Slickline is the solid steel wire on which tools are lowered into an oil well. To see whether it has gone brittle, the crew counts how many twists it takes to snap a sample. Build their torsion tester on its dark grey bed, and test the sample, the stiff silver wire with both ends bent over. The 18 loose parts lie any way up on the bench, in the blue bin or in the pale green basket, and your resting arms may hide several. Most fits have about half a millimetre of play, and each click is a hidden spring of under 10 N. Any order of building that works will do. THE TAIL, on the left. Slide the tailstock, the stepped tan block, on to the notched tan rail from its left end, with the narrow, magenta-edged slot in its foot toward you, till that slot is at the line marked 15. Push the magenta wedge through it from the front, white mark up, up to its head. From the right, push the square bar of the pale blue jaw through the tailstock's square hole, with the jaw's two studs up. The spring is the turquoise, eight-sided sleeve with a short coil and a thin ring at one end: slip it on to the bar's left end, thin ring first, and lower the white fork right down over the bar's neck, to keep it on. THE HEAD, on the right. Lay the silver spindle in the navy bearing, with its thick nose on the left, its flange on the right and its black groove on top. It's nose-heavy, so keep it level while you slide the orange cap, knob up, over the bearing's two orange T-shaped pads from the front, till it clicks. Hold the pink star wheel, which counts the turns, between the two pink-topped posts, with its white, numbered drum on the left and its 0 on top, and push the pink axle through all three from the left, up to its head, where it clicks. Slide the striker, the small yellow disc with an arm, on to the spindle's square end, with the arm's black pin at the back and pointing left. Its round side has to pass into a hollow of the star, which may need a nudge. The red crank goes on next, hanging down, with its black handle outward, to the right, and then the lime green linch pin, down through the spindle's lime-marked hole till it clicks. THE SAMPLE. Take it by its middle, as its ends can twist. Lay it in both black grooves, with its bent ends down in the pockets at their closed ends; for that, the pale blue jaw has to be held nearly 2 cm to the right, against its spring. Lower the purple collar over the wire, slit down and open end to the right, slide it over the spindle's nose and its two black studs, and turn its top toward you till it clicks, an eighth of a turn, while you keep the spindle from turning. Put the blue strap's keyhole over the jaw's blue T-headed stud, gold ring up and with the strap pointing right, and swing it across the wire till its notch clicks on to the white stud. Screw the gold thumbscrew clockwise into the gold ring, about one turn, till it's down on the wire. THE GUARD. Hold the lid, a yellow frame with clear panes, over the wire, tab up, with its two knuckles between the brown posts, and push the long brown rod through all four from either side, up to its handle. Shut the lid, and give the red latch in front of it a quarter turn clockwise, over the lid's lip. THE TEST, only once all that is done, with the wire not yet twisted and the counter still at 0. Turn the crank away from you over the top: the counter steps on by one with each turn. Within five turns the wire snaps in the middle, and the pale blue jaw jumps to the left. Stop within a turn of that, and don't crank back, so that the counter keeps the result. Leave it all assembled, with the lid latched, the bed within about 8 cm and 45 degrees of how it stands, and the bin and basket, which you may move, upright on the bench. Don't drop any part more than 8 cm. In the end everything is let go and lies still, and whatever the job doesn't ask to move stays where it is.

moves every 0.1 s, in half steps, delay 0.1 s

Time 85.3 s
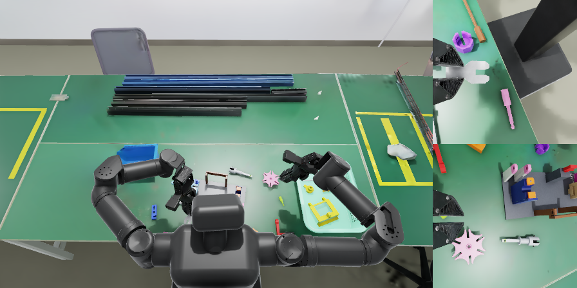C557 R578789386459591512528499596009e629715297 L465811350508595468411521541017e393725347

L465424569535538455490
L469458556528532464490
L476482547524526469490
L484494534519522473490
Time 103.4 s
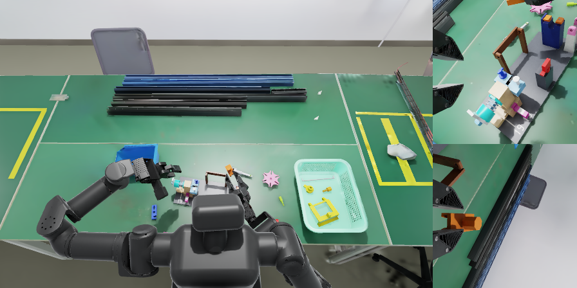C557 R517790393468521592587467537029e586779264 L453782390543582538418553479035e368723305

L589486499538556513500e517520554
L589484499538556513500
L587486499536556514500
L589486499536556514500
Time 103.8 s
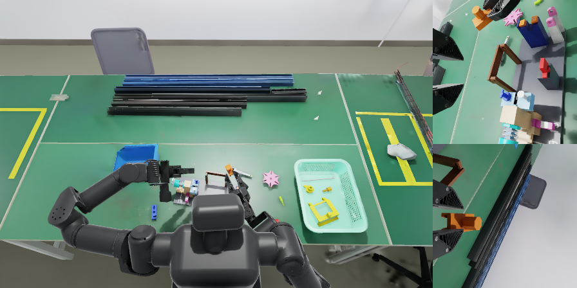C557 R517790394468521592587467537029e586779264 L470780391550576542414543527035e372728316

L587486499538556513500
L587486499538556513500
L584488497536554514492e539500566
L580488498534552514492e540490563
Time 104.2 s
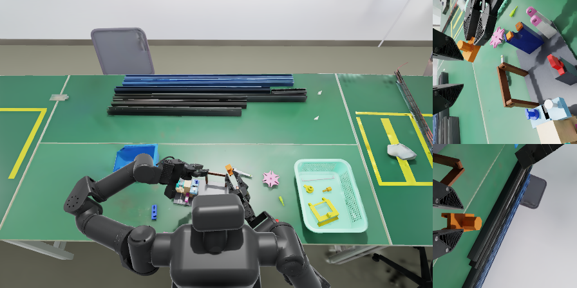C557 R517790394469521592587467537029e586779264 L487777391560570540430521568035e380733329

L566492498528544513500
L556494497521536509504
L544502500515524506505
L536508501511518505500
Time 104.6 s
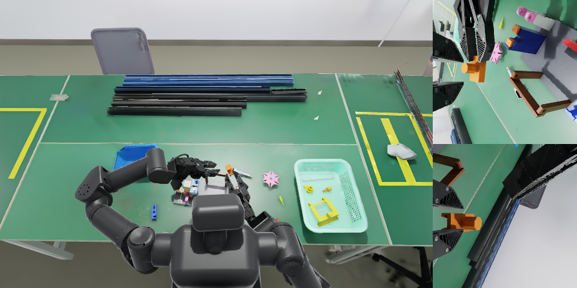C557 R517790394469521592587467537029e586779264 L500775392565567535452501588030e387732339

L529516502506510503500
L525518505502506502500
L514514502
L506508497
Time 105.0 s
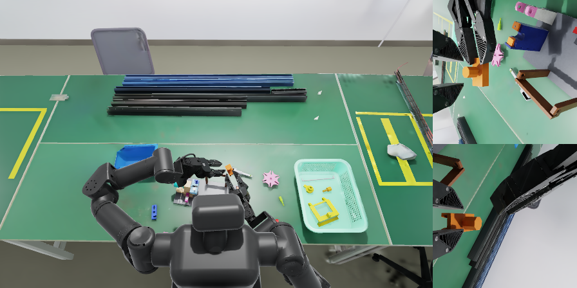C557 R517790394469521592587467537029e586779264 L506777393566567534458496591033e391734343

L499504496
L499504496
L499504496
L499504496
L500504498
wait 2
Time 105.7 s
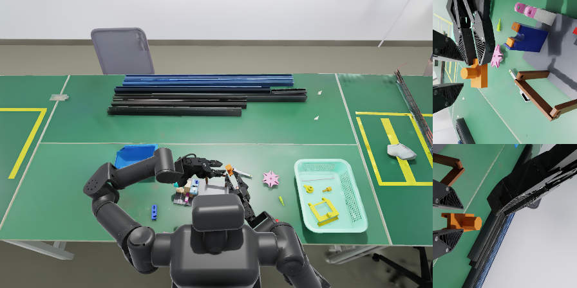C557 R517790394469521592587467537029e586779264 L506778393566567533458497591033e391734343

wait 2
L511516509
L520526516
L519524510
L517518508
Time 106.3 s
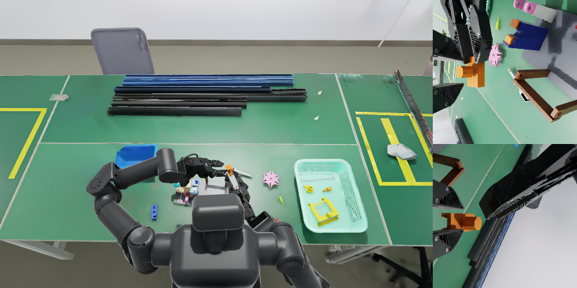C557 R517790394469521592587467537029e586779264 L508781395566567533458496591033e393736344

L517518508
L517516506
L510510503
L508506503
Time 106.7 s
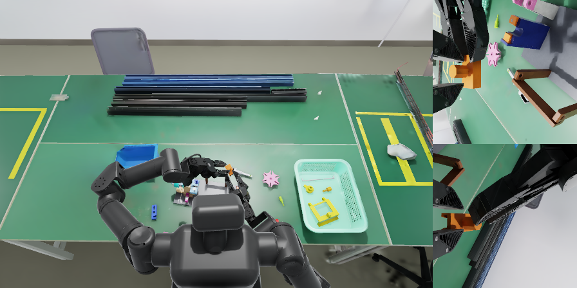C557 R517790394469521592587467537029e586779264 L511784396566567533458497591033e396738346

L511508505
L513510504
L512510502
L511510505
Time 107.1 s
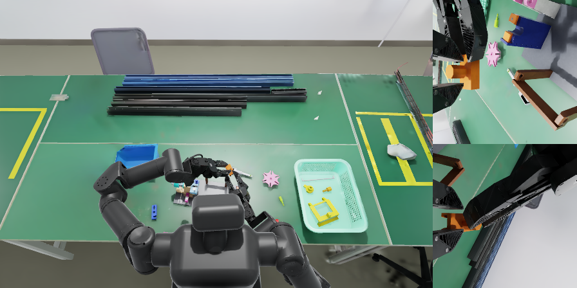C557 R517790394469521592587467537029e586779264 L513786397566567533458497591033e397739347

L506506503
hold
hold
L502500500502500500467
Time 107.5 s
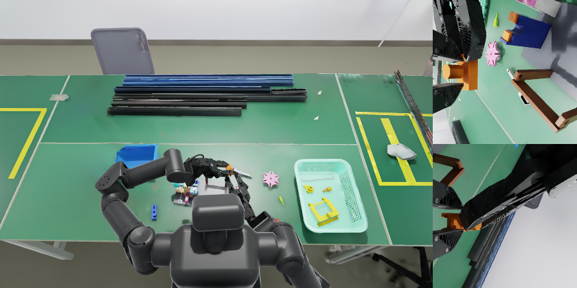C557 R517790394469521592587467537029e586779264 L514787397566567533458497591033e398739347

L502500500502500500467
L502500498500500500476e498492502
L500500500500500500481e499490504
L498498500500500500481
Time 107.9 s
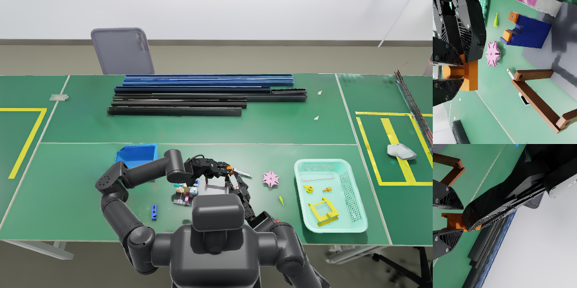C557 R517790394469522593587467537029e586779264 L514787397566567533458496591020e398739347

L498498500500500500481
hold
hold
hold
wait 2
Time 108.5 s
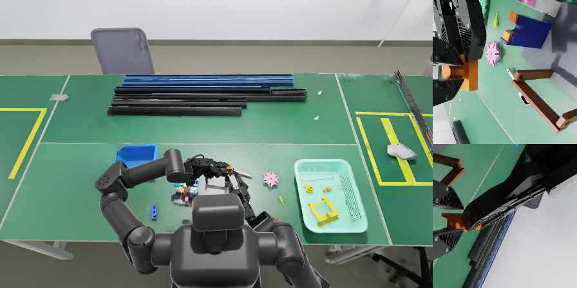C557 R517790394469521592587467537029e586779264 L514787397566567533458496591020e398738347

hold
R500500500500500500520
R500500500500500500520
R500500500500500500518
R500500500500500500508
hold
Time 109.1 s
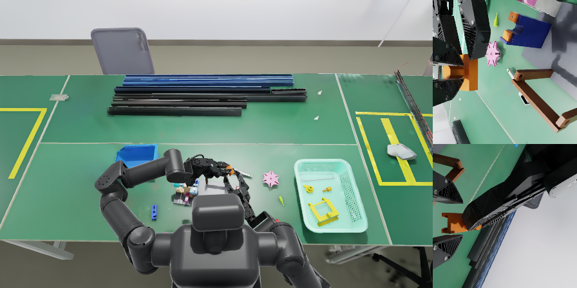C557 R517790394469521592587467537046e586779264 L514787397566567533458496591020e398738347

hold
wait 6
R508496481
R514492464
R524492451496496501500 L500484500
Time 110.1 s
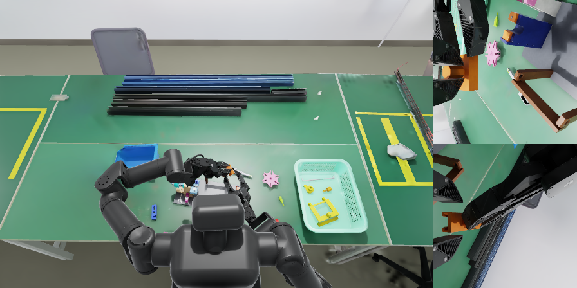C557 R517789392469521593587467537047e587777263 L514787397566567533458496591020e398738347

R534492447494492499500 L500466500
R545494476488480500480 L486450502496490499490
R551498504482472500480 L472448502489482495490
R573492547481466496484 L446466503481468492490
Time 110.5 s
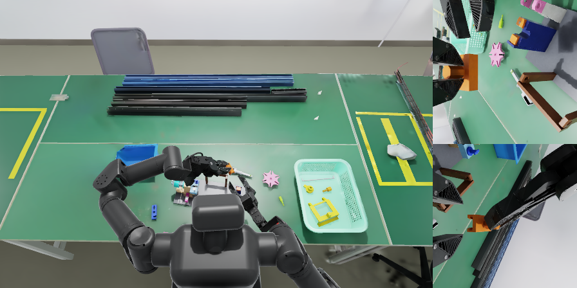C557 R523788385458527586583472549039e597769258 L513781396566568534454500589020e397736347

R580494570475456497494 L428482501474458489490
R597510594477454497500 L417496495468452488490e439482447
R600528602477454497500 L410502493464448486490e438476439
R582574586479464497500 L417506497468454490490
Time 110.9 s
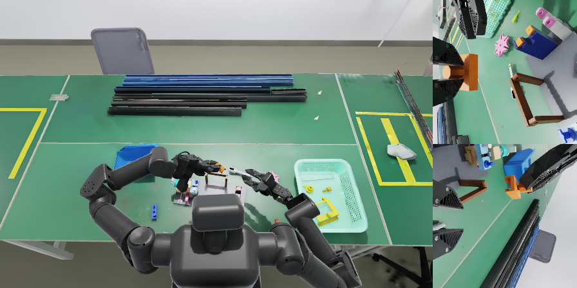C557 R536791396431541560560486579028e608765274 L499777396560570539431522569020e388733340

R559602569486474498500 L429504497475460491490
R535626540486480500500 L439502494477464491490
R529624535488484502500 L439504494477466491490
R518606528490486501500 L445504495479470493490
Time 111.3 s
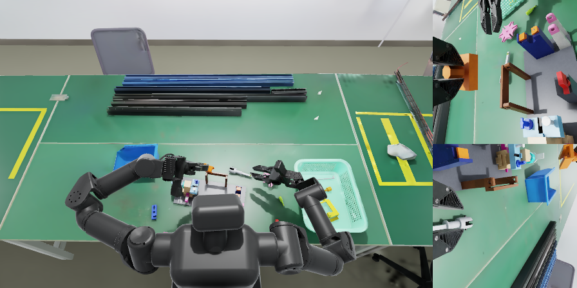C557 R547812407422547540543495590028e609766295 L485777395554573541417538540020e379730329

R515590526492490501500 L449502496481472494490
R509568523494492501500 L457502495483474494490
R505560520494494501500 L459502495483476494490
R494540517 L463502495485478496490e485478474
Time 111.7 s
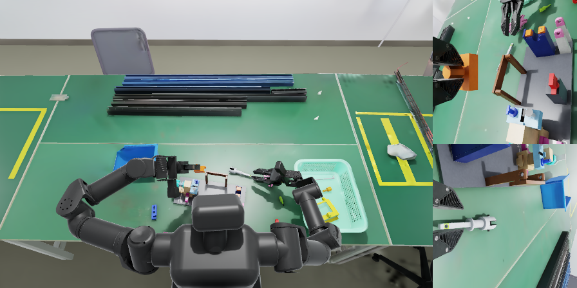C557 R549829411419549531536500593028e601771306 L475777394549577541413547517020e375728322

R488530514498498500500 L464502499487480496490e487478475
R489516507 L443502495479468493490
R495508505 L423500494468454490490
L410502493464448488490
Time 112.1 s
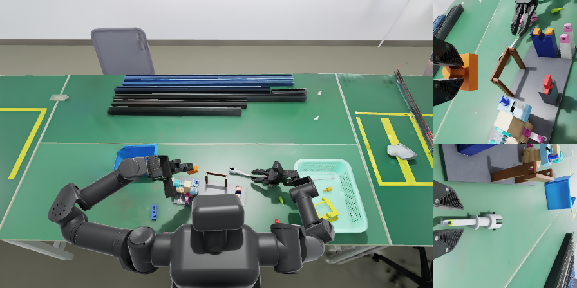C557 R548835413418549530535501594028e597773312 L465777393545580540415552492020e371724315

L408500494464446486490
L404502492464444486490
L404502492464444486490
L404502494462446487490
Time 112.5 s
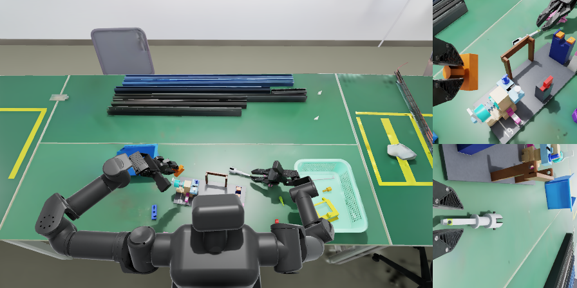C557 R548835413418549530535501594028e597773312 L447777391539586534433552447020e368719304

L403500496462444487490
L405498496464444488490
L405496496464444488490
L405496498464444486490
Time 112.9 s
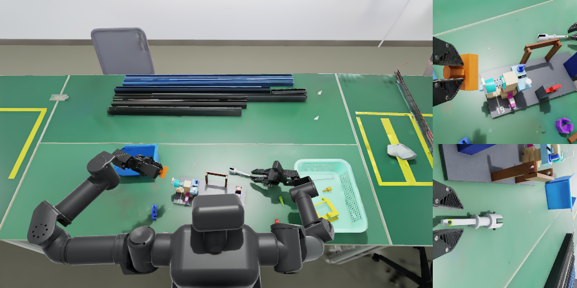C557 R548835413418549530534501594028e597773312 L429778389536590524466536413020e367715297

L403496498464444486490
L407498498466446486490
L411500499468448488490
L429516499475460491490
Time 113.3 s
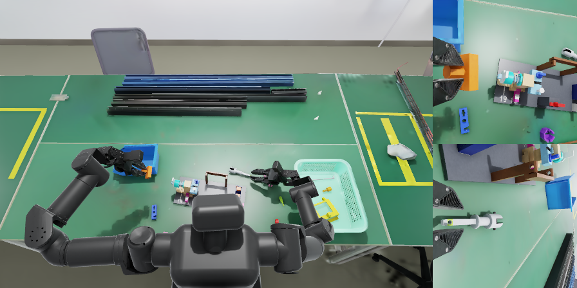C557 R548835413418549530534501594028e597773312 L410778388538591514506513401020e367714295

L450530502481472492490
L471542498487482496490
L484546498494490497490
L494542497
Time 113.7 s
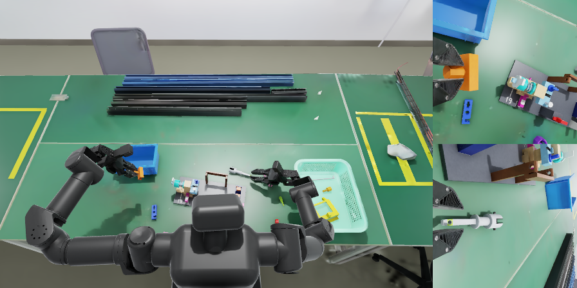C557 R548835413418549530534501594028e597773312 L401783388540591511524501403020e367715297

L498538496
L500522498
L500510498
hold
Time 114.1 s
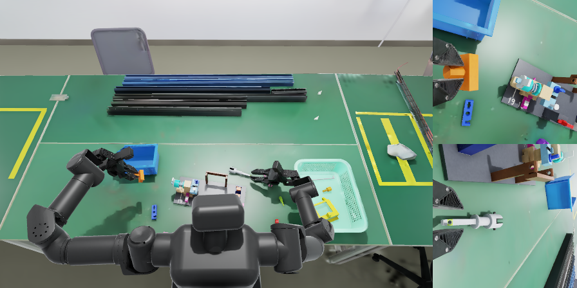C557 R548835413418549530534501594028e596773312 L400789388541591510525500403020e367716297

hold
R485506506
R469510510
R475506507
R481508507
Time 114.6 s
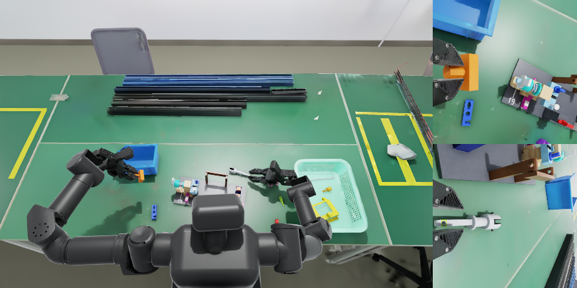C557 R544836414418549529534501594028e595774313 L400789388541591510525500403020e367716297

R483512508
R479512509
R485508508
R491504505
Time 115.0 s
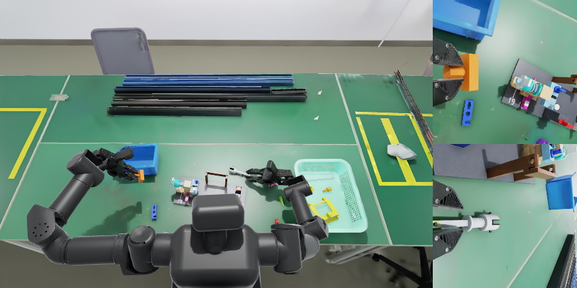C557 R541838415418549529534501594028e592775315 L400789388541591510525500403020e367716297

R493504505
R491506505
R487506506
R492504503
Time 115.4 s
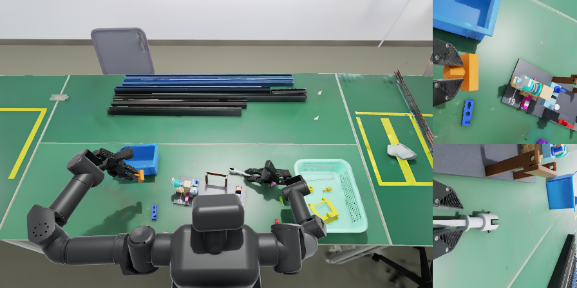C557 R539839416418549529534501594028e591775316 L400789388541591510525500403020e367716297

R498504502
R502504502
R500504500
R500504500
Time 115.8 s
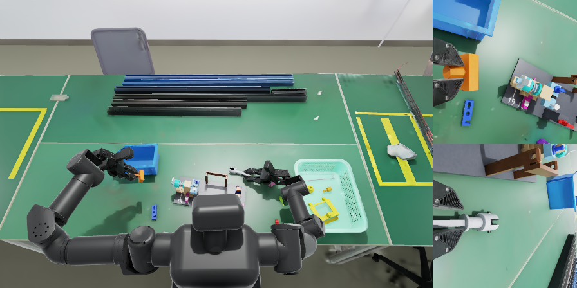C557 R538840416418549529534501594028e590775317 L400789388541591510525500403020e367716297

R500504500500500500471
R500502502500500500471
R500500502500500500481
R500500500500500500491
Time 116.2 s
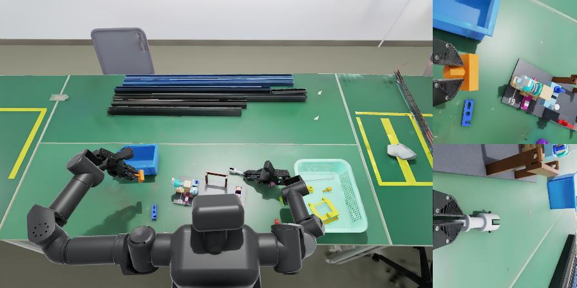C557 R538841416418549529534501594010e590775317 L400789388541591510525500403020e367716297

R500500500500500500491
R500500500500500500491
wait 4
R500480500
R500460500
R501432492
R500416484
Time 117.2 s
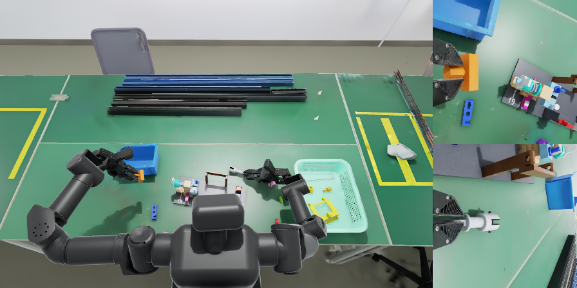C557 R538836416418550529534502594010e593774314 L400789388541591510525500403020e367716297

R497398464502496500491
R496388450502492500491
R496398434502490500491
R496416422502488498491
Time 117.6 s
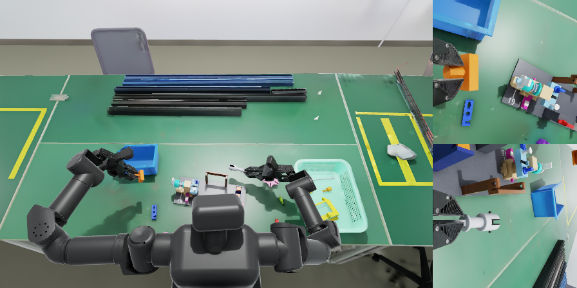C557 R537816408417550526531502595010e603770305 L400789388541591510525500403020e367716297

R494454406502488498491
R493478398502488498491
R493500402498488498491
R496500418498488498491
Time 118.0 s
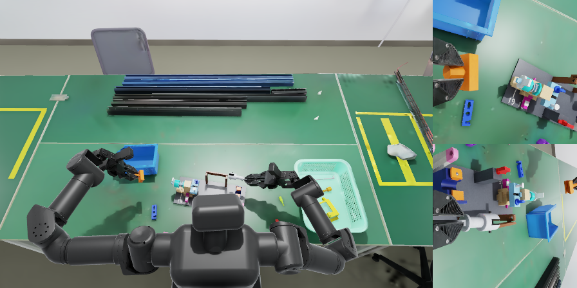C557 R536808390416551520523500597010e612763293 L400789388541591510525500403020e367716297

R496504438498492500491
R495508448500494500491
R497516464
R499522476500496500491
